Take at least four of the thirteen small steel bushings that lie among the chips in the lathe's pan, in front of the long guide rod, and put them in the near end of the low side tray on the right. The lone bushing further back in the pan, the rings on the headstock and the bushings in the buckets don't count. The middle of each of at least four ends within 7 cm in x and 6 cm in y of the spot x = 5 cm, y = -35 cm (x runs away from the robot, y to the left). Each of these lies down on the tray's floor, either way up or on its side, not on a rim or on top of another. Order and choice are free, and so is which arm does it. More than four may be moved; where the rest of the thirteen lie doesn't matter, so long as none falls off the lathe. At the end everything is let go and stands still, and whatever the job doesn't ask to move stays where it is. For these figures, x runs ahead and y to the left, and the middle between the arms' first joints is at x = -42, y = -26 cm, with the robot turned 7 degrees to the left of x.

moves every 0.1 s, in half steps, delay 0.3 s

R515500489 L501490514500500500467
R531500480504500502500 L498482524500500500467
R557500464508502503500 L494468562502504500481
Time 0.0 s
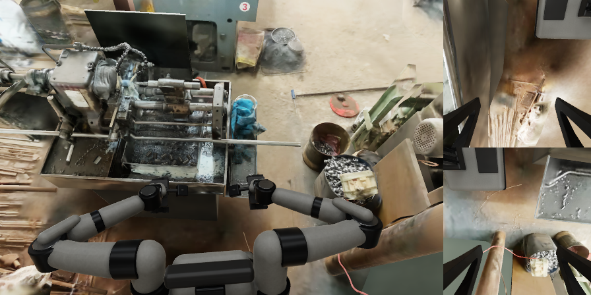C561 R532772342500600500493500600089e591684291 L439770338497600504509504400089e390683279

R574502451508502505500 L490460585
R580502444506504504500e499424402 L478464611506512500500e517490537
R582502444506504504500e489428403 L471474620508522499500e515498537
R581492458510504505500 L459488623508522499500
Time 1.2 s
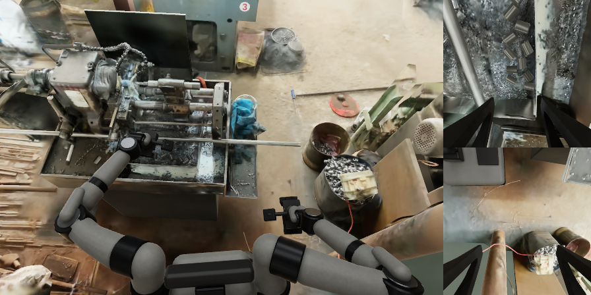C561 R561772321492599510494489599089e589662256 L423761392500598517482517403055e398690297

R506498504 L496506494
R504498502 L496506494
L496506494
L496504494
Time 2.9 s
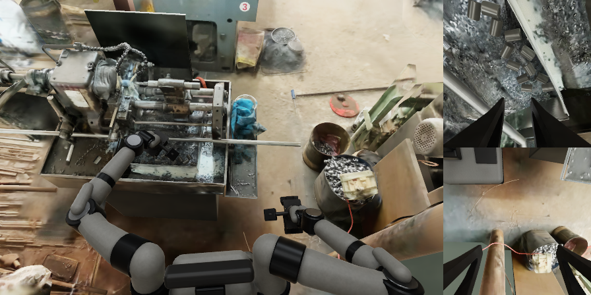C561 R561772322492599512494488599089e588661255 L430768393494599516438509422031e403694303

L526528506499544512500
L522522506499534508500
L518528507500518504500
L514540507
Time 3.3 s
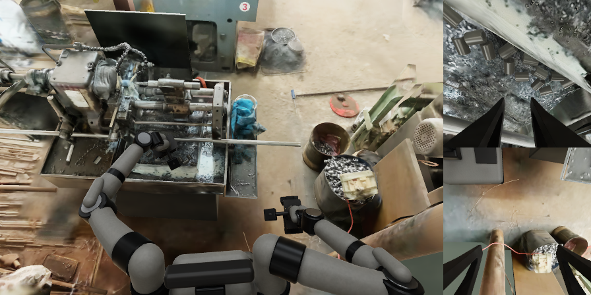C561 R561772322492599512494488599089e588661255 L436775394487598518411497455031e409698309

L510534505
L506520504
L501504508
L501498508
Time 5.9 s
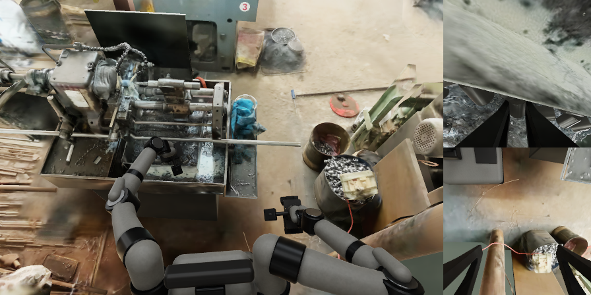C561 R561772322492599512494488599089e588661255 L437797399487597519408495462019e421710316

L502504494498502500481
L494498496
L488492497500500502490
L492480497
L496468498
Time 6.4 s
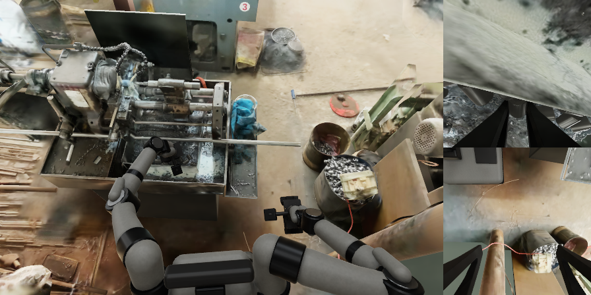C561 R561772322492599512494488599089e588661255 L437797398487597519407495463019e420710315

L504452494
L508432499
L508430501
L504442500502500500490
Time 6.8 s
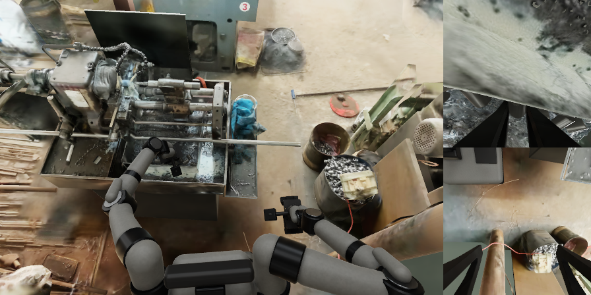C561 R561772322492599512494488599089e588661255 L438794395488598517407495463019e418708314

L500470498
L496486500
L496496500
L500494502
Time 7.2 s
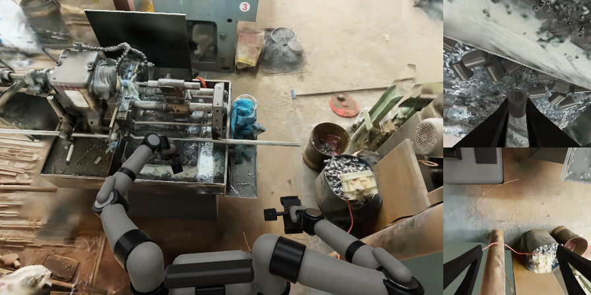C561 R561772322492599512494488599089e588661255 L440783395489598519407496463019e414703312

L500494502
L500494502
L500494502
L500496502
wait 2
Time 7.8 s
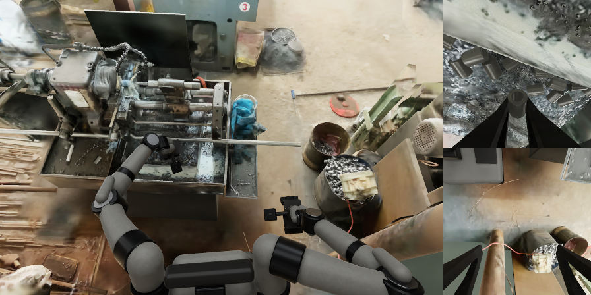C561 R561772322492599512494488599089e588661255 L439783395488598518407496463019e414703312

hold
L505484492
L511468483
L522434472
L529412460
L559414460504498500490
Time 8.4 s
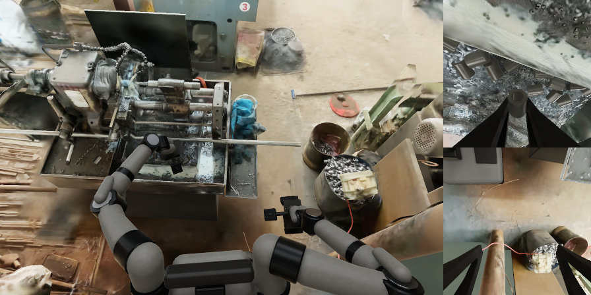C561 R561772322492599512494488599089e588661255 L441781393489598518407496464019e412700311

L581428466504496498490
L610464472502498494490
L632488481502500494490
L643504486503500492490
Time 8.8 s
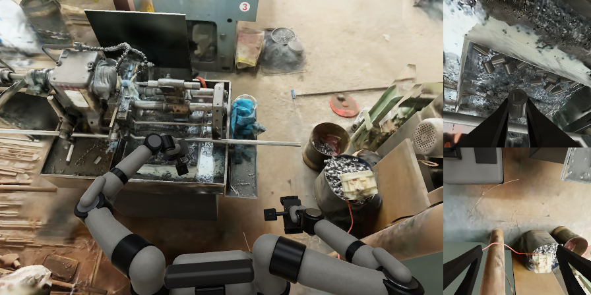C561 R561772322492599512494488599089e588661255 L452765385488597519408496462019e409693308

L651506487503500492490
L649508489503500492490
L647512486503500492490
L645516486503500492490
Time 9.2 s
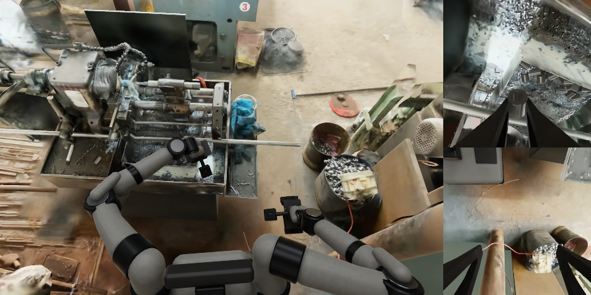C561 R561772322492599512494488599089e588661255 L479762382492597521408501460019e416695313

L641514490502498494490e596516535
L637532490501498492490e602520529
L633546491503500490490
L606576498505500490490
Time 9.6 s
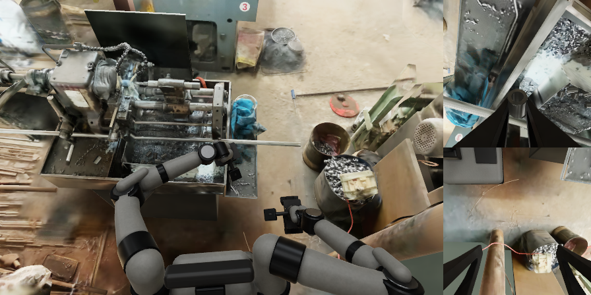C561 R561772322492599512494488599089e588661255 L507765379496597523409506459019e432701320

L577610493500500494490
L539634493498498496490
L514636501
L506616498
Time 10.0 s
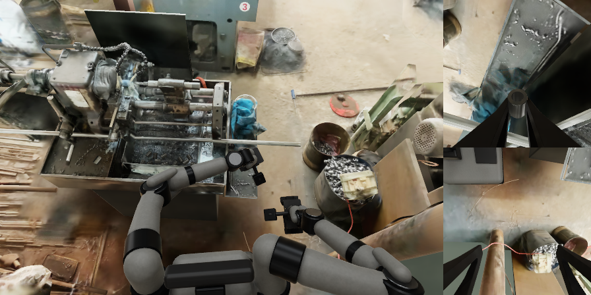C561 R561772322492599512494488599089e588661255 L527776379500597525409511460019e448706323

L504598494498500496490
L516568495
L516552495
L510538495
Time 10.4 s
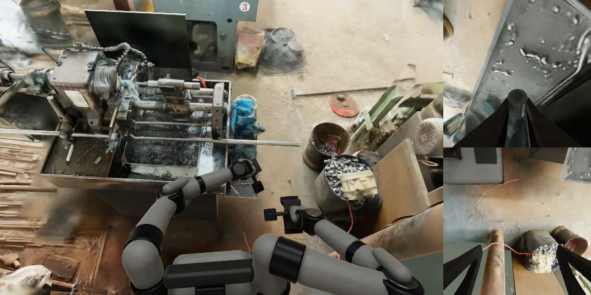C561 R561772322492599512494488599089e588661255 L527804380500597525410511457019e458718320

L508526497
L508512499
L506504498
L506502500
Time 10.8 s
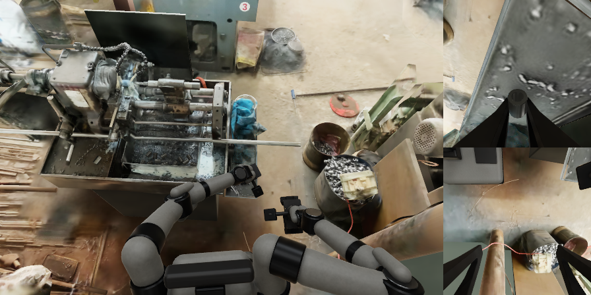C561 R561772322492599512494488599089e588661255 L528812379501597525410512458019e462722319

L504500500
L504500500
hold
hold
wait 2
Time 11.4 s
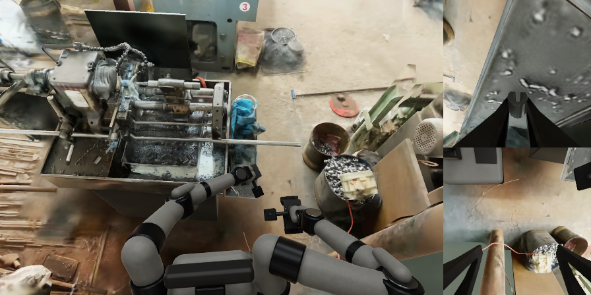C561 R561772322492599512494488599089e588661255 L529812379501597525410512458019e463722319

hold
hold
L500500500500500500519
L500500500500500500519
L500500500500500500516
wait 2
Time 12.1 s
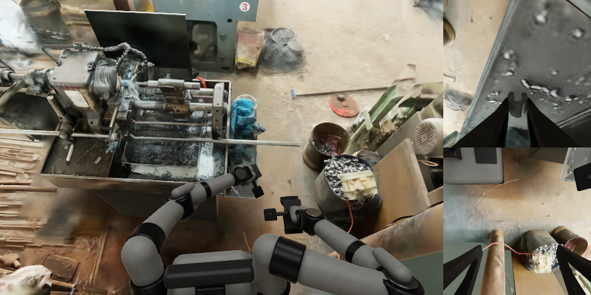C561 R561772322492599512494488599089e588661255 L529812379502597525410512458035e463722319

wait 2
L492498501
L484494503500500502500
L488480503
L488470503
L498446502
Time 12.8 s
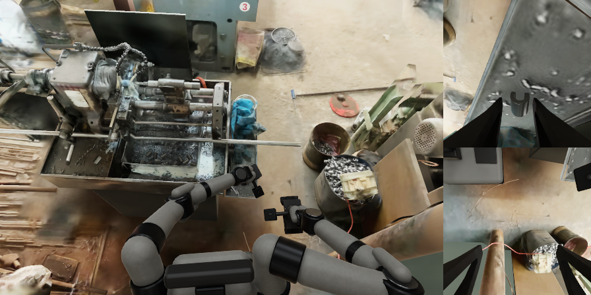C561 R561772322492599512494488599089e588661255 L530812379503597525410513459036e462722319

L506428500502502502500
L506402500502506502500
L500384502502508504500
L479374507504508506500
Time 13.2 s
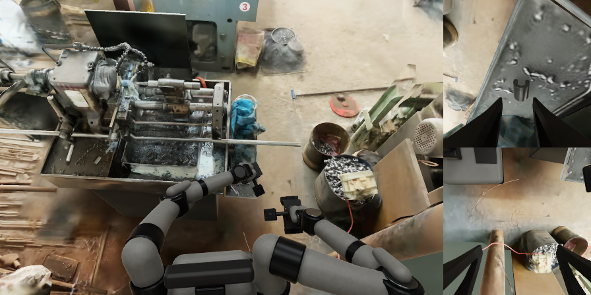C561 R561772322492599512494488599089e588661255 L531802378504597524410514459036e457718320

L465372512504508506500
L428398519503518508508
L404422523503526510508
L372458529503528512500
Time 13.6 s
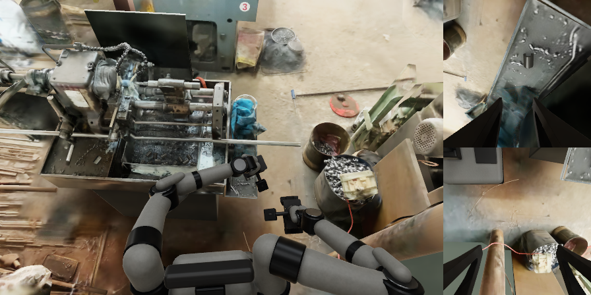C561 R561772322492599512494488599089e588661255 L530778377504597525407512466036e449708323

L359476534505528510500
L355490532503528510500
L357494532503528510500
L359494534505528508500
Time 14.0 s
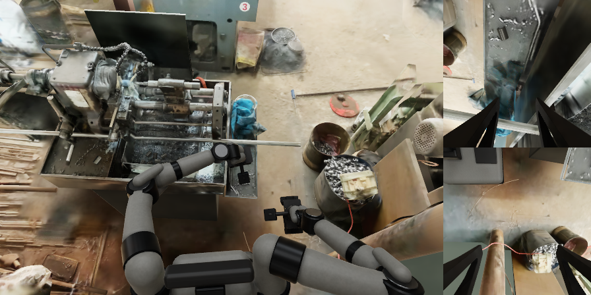C561 R561772322492599512494488599089e588661255 L509768381504597526401507488043e435697321

L355498536505528510500
L359514540503524510500
L369526543503520508500
L403548537502510504500
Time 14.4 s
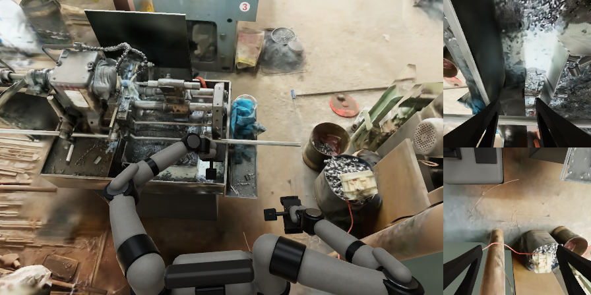C561 R561772322492599512494488599089e588661255 L482768387504596527401501512043e424692318

L432572525
L467568512
L500550506
L512526505
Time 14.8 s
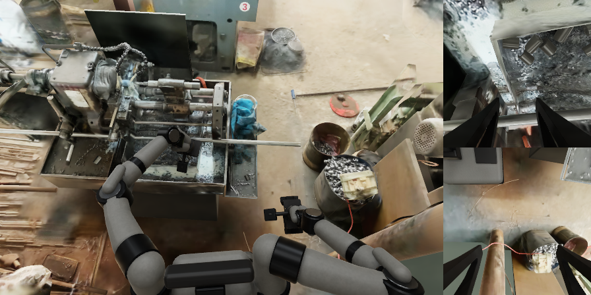C561 R561772322492599512494488599089e588661255 L461773396503595530402496521043e421693316

L506514504
L498508504
L496504504
L502500504
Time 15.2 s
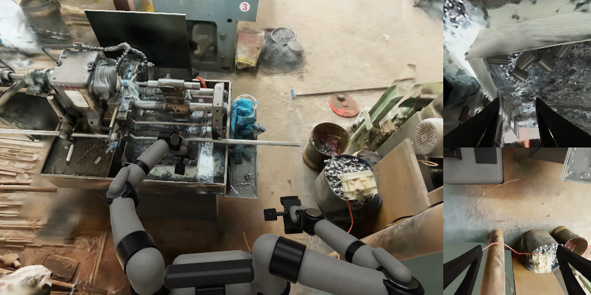C561 R561772322492599512494488599089e588661255 L459782396503596528402497522043e423699318

L502498504
L502498504
hold
hold
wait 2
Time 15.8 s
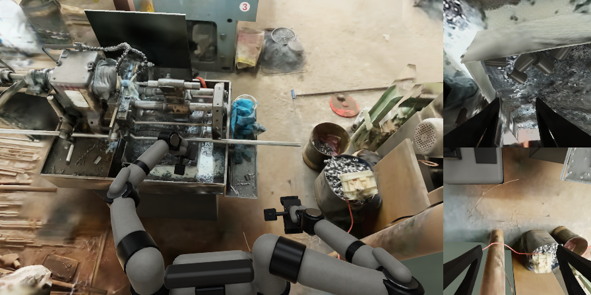C561 R561772322492599512494488599089e588661255 L459783397503596528402497521043e423700318

L500514502
L502530504
L504546502
L504556500
L504548500
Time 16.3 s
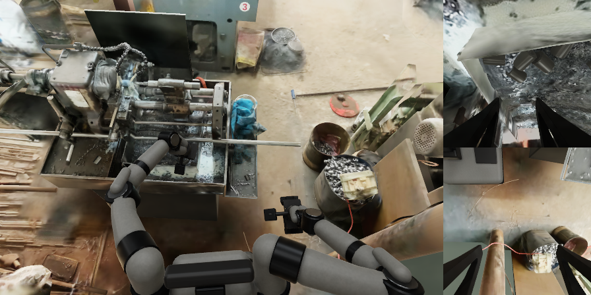C561 R561772322492599512494488599089e588661255 L459785398503596529402496521043e424701318

L506538500
L506528502
L504524502
L502518500
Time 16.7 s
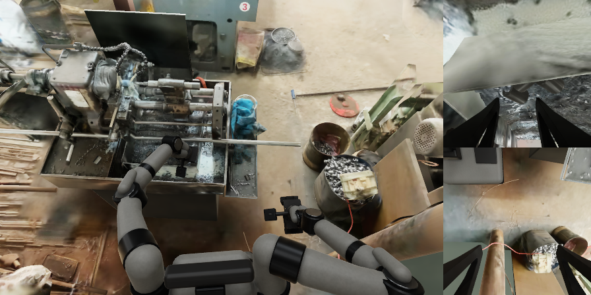C561 R561772322492599512494488599089e588661255 L459794398503596529402496521043e428706319

L502512498
L502504500500498500460
L500502500500500500460
L500502498500500500467
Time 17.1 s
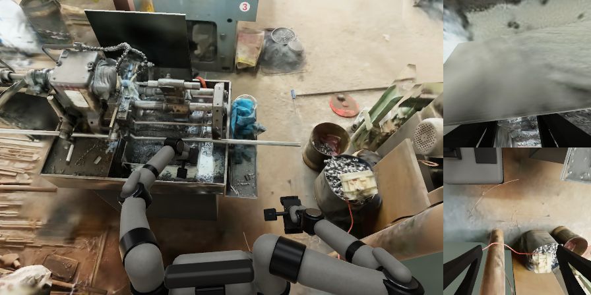C561 R561772322492599512494488599089e588661255 L459798399503596529402497521043e430708320

L500502498500500500467
L498502498500500500467
L490496497
L484492499500500502490
L488478499
L492468495
L500448494
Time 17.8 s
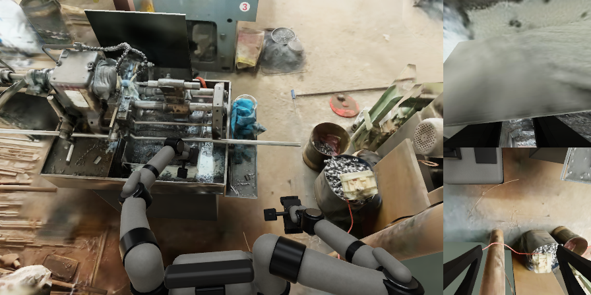C561 R561772322492599512494488599089e588661255 L459797399503596529402497520033e430708320

L502434496
L502438498
L500448496
L498472494
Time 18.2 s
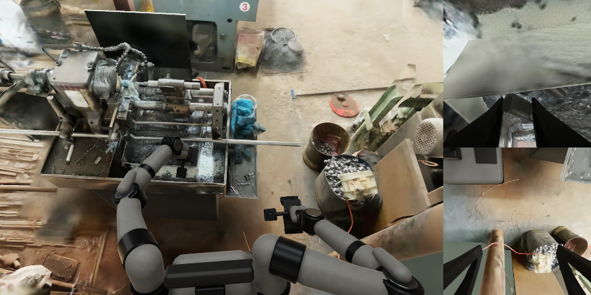C561 R561772322492599512494488599089e588661255 L460790397504596528402498520033e426704319

L496488498
L496496498
L496498498
L496498498
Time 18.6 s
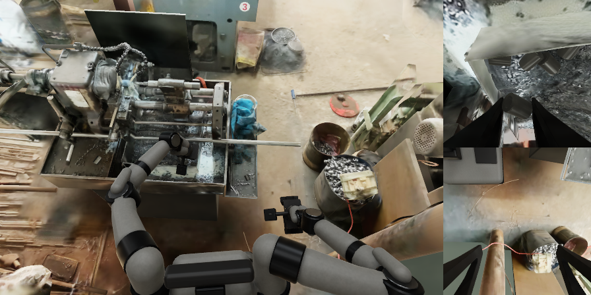C561 R561772322492599512494488599089e588661255 L460784397504596529402498520033e424700318

L496498498
L496496498
L498496500
hold
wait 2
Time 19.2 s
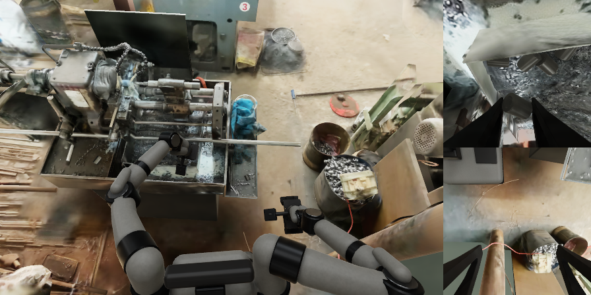C561 R561772322492599512494488599089e588661255 L460783397503596529402497520033e423700318

L503484490
L505470480
L513438465
L516416451
L544414447502496500490
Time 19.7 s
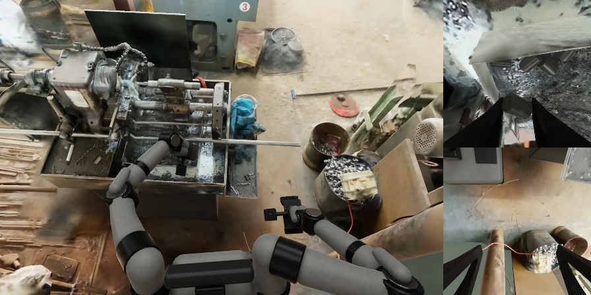C561 R561772322492599512494488599089e588661255 L461781394503596528402497521033e421697316

L564424448502492500490
L596460453500492500490
L623484461500492500490
L637502466500490502490
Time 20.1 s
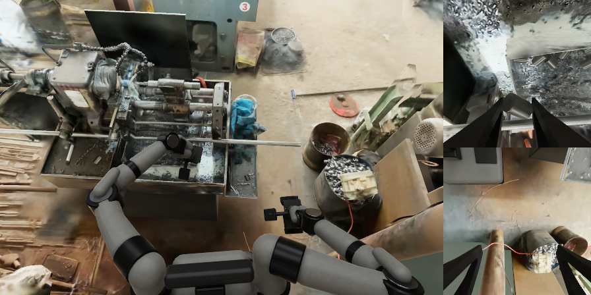C561 R561772322492599512494488599089e588661255 L469766383502596528402497518033e417689313

L645508460498492500490
L645510464498494500490
L643514462498492500490
L635538464496490500490
